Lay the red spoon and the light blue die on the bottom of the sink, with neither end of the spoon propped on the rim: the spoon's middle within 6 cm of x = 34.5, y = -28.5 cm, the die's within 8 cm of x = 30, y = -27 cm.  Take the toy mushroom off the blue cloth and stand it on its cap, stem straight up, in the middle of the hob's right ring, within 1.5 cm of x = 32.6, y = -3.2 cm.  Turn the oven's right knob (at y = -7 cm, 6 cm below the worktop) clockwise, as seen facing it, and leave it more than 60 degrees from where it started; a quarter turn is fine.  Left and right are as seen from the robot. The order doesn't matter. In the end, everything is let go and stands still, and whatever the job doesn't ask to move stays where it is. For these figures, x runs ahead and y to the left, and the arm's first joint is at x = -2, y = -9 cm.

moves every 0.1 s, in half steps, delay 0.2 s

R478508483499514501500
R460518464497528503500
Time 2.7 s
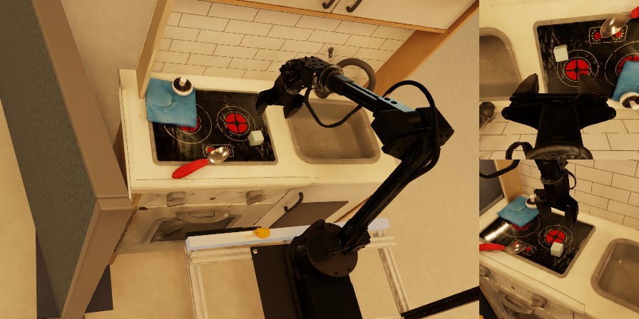C553 R587688398504599510401505487056

R436524448496542504491
R424530438496558507491
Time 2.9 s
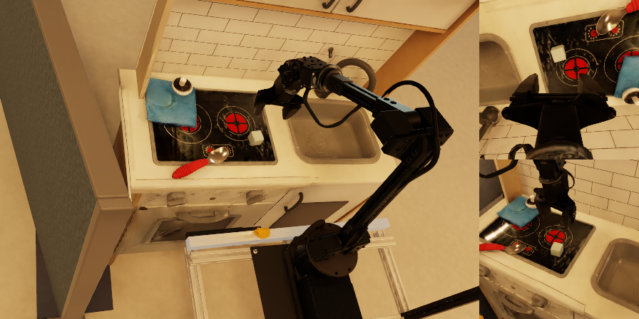C553 R585688396503600509400504497056

R421532435496562507488
R421532435493564507492
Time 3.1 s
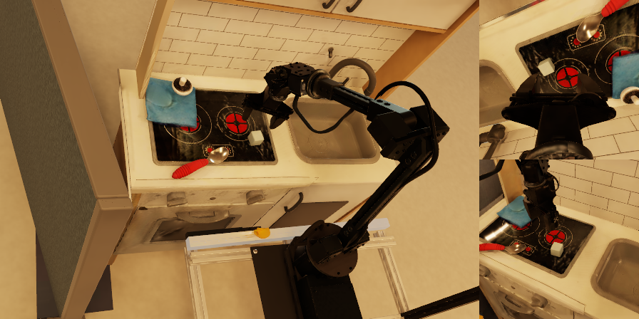C553 R579690391503600507402501519051

R421540432490562505490
R419548428490562505493
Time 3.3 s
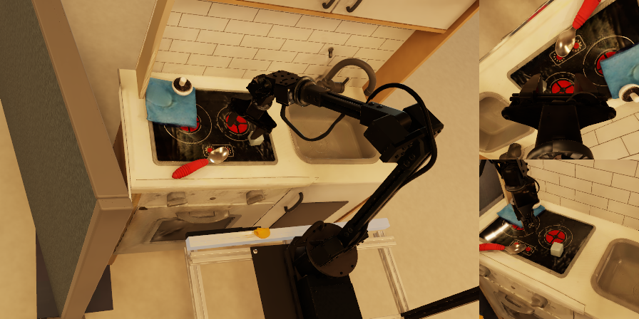C553 R572692385502600506410499543044

R442548448493548502493
R468542466494532500500
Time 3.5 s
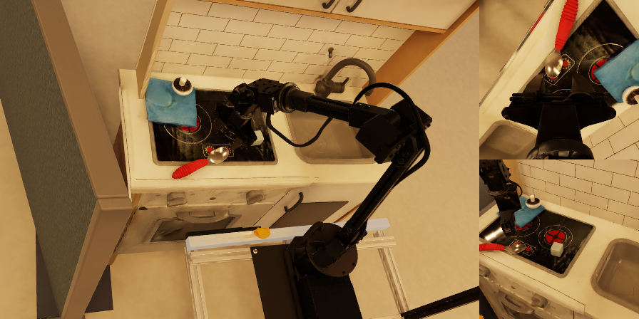C553 R564696379500600504424498565038

R489526485496516502500
R497512495
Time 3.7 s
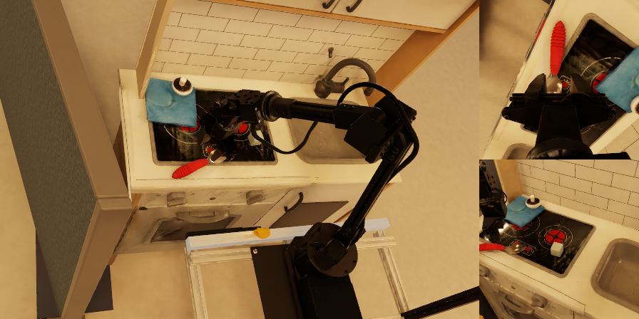C553 R559700374500600502435499576035

R500506497
R500506497
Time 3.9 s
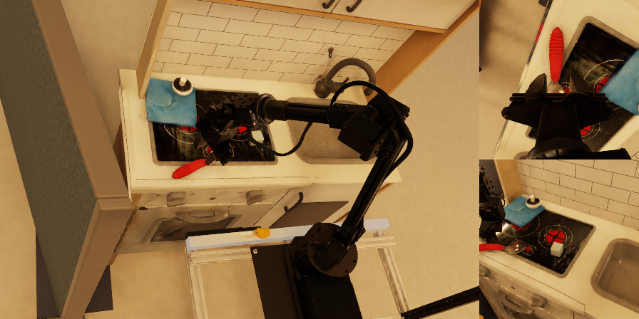C553 R558702373500600501439499579034

R500506497
R500506497
R500506497
R501506496
R500504497
R500506497
R500506497
R500506497
R500506497
R500524494
R498544490
R501548487
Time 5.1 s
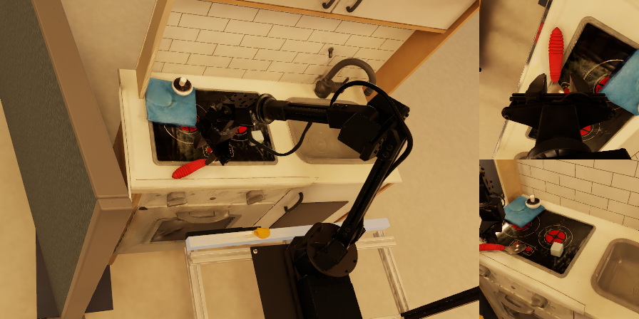C553 R558702373499600501439498579034

R502542489
R501532493
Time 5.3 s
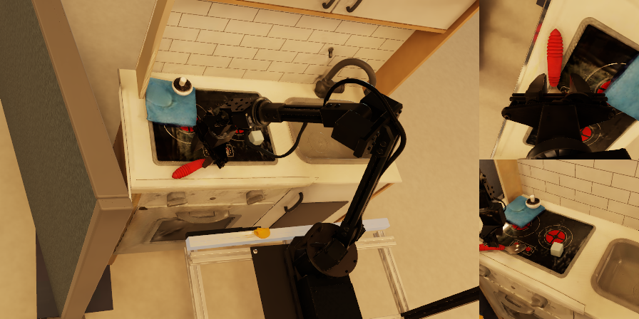C553 R557707373499600501438499579034

R504528493
R503518494499502499466
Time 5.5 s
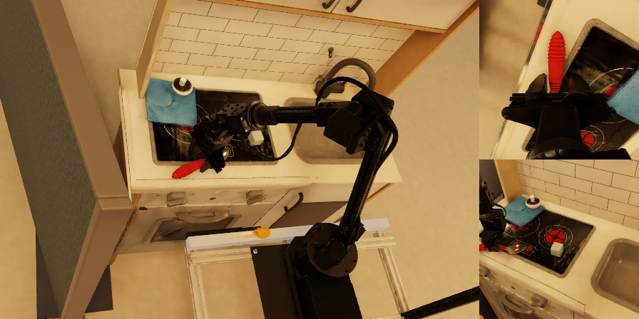C553 R557710372499600501438499579034

R503510494499502499466
R500506494500500500481
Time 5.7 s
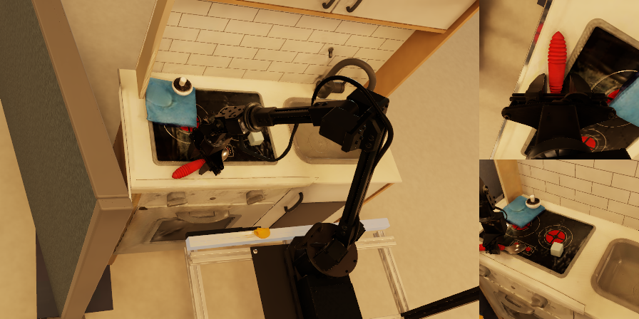C553 R557711372499600501438499579027

R501506496500500500481
R500506497500500500481
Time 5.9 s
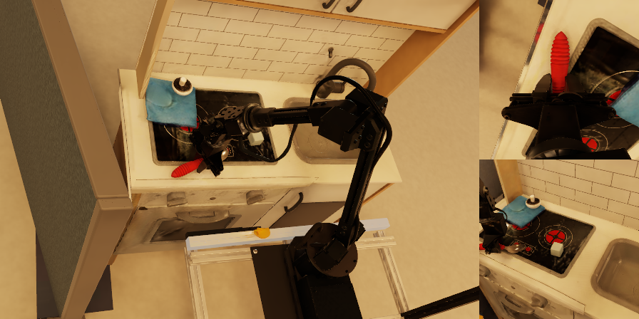C553 R557712372499600501439499579019

R500506497
R500506497
R501506496
R501506496
R501506496
R501506496
R500506497
R501506496
R501506496
R500506497
R501506496
R501506496
R501506496
R500488497
R501470499
R529454513499508501490
R554442529500514503490
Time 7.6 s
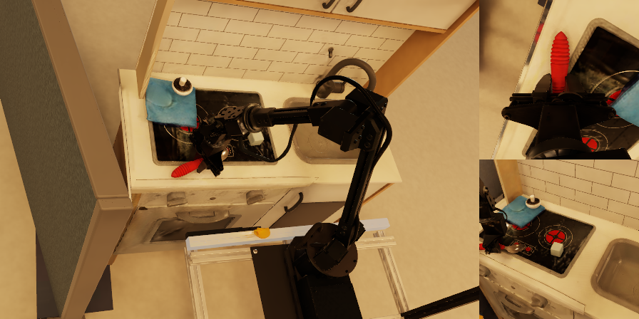C553 R558711372500600500439500579019

R585460546500516500490
R604480561501520501490
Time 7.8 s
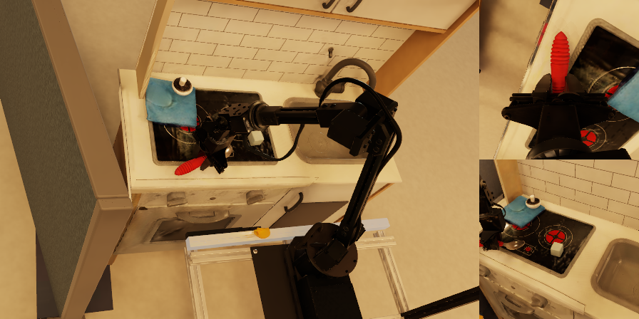C553 R559706372500600500439500579019

R615494563500524500490
R617498561499526501490
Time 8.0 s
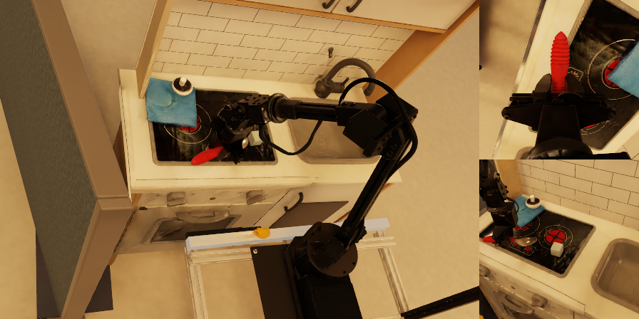C553 R570703379500600501443499582019

R615498560499528501490
R615498560500530500490
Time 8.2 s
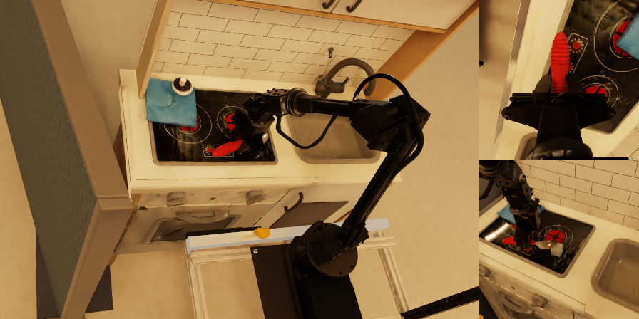C553 R579703384500600501447499585019

R615500560499530501490
R617504559497528500490
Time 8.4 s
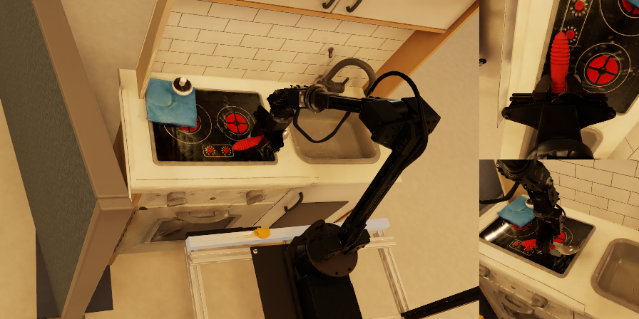C553 R590702389500600501453500589019

R618506557497528500490
R616504556497526500490
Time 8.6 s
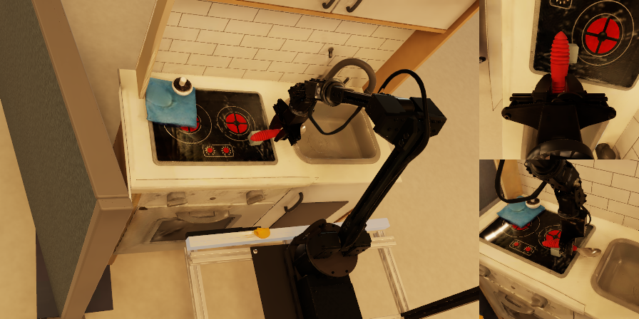C553 R600702395500600501461499592019

R616508556499524501490
R616512553499524501490
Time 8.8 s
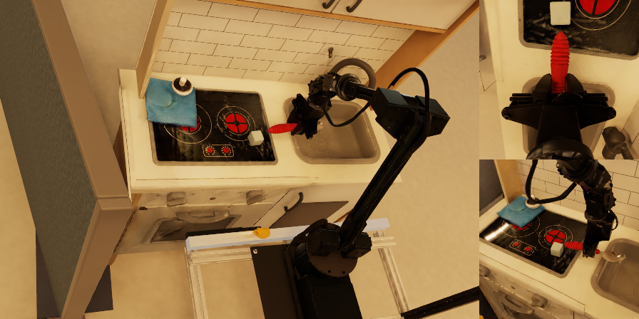C553 R613702403501600500470500595019

R607540545497526500490
R593566540496524502490
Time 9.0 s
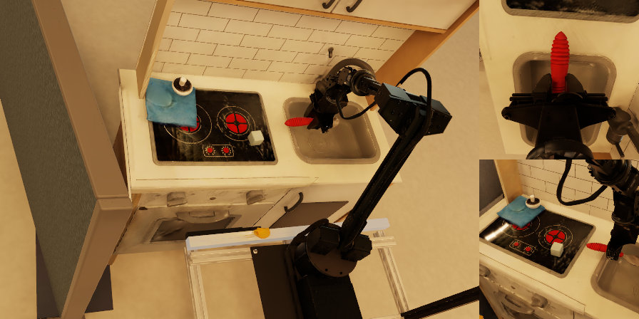C553 R621702408501600501475499597019

R558598519496518502490
R533616502496514502490
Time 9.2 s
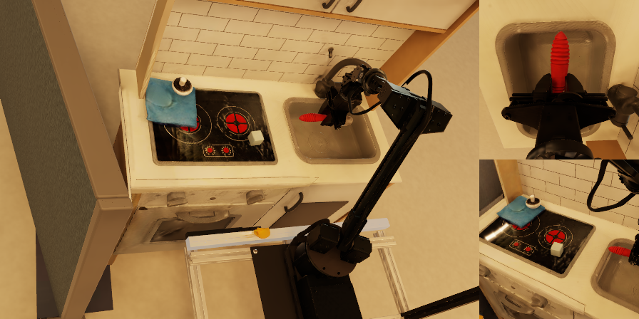C553 R631705414501600501483499599019

R511596497497508503490
R505570497
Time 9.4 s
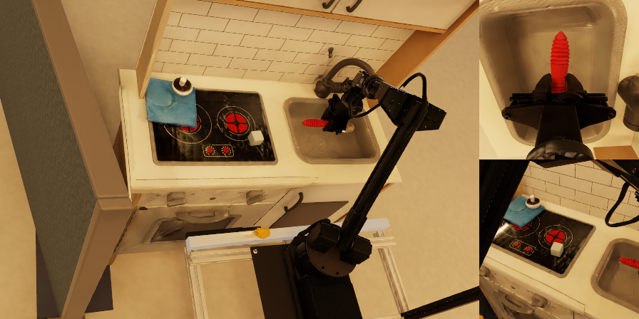C553 R636715415501600499487501599019

R506544500
R506532500
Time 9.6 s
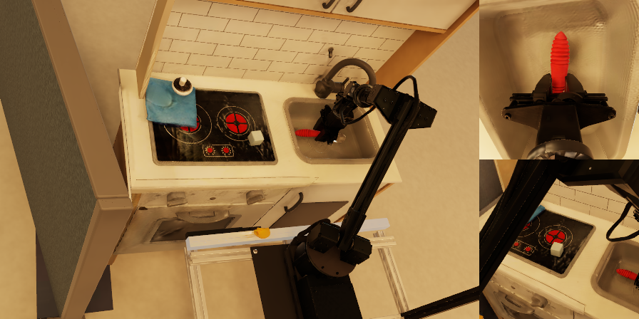C553 R636724415500600498489502599019

R506518500501502501514
R506508500501502501513
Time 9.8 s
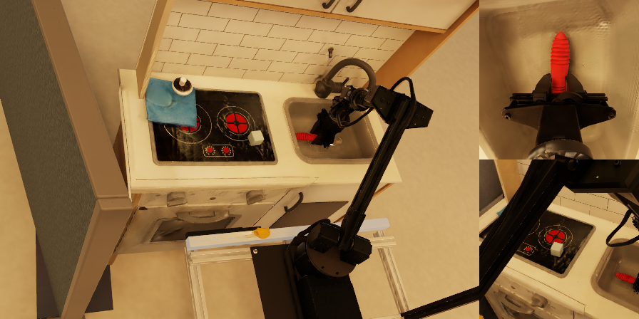C553 R636727415500600498489502599019

R506504503501504501511
R506506500
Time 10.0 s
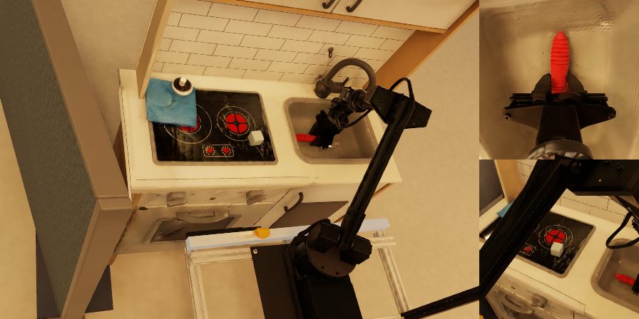C553 R636728415500600498489502599025

R505506497
R504506498
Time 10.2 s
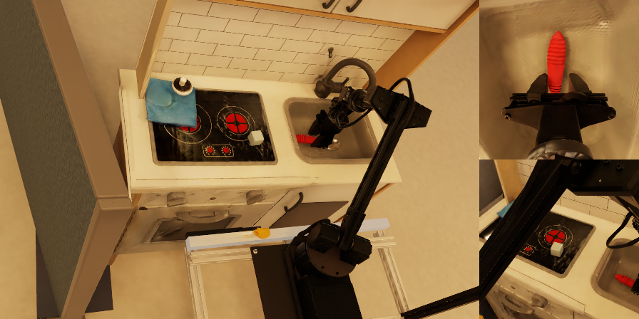C553 R636728415500600498489502599031

R505506497
R505506497
R504504498
R505504497
R505506497
R504506498
R505506497
R505506497
R506504500
R505506497
R504506498
R505506497
R505506497
R505506497
R504504498
R504476498
R504446498
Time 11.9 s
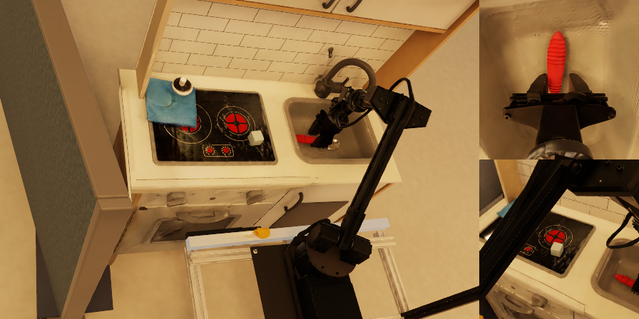C553 R636728415499600498489502599031

R504402501501498499500
R506368503501494499500
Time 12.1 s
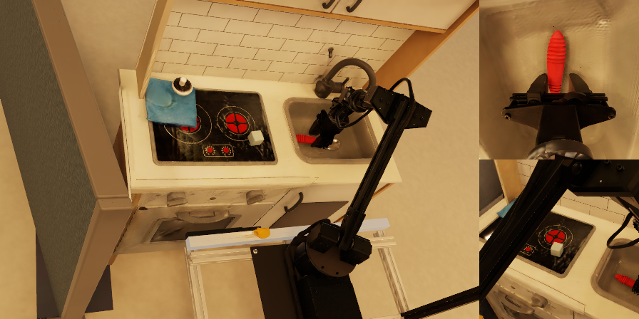C553 R636727415499600499490501599031

R469386486504488498505
R433412470504484498505
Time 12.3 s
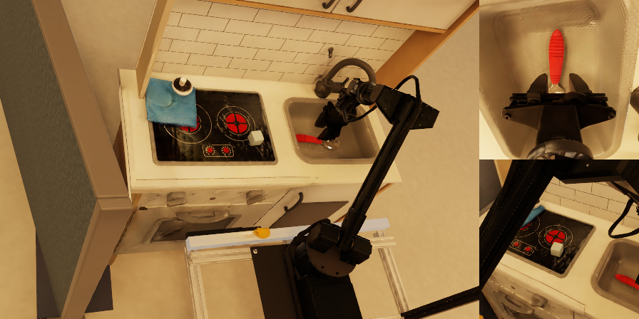C553 R636716416499600498490501599031

R398450452500482500507
R375472450501478499505
